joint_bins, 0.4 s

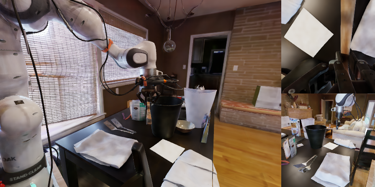R joints 7 -3 -24 -124 -1 124 -55, 519 -155 293, 5 -1 -100, -65 76 -4, 18. Camera -1 -580 522, 71 67 -22, 68 -73 1

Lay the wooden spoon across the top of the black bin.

132 148 132 161 137 115 75 0
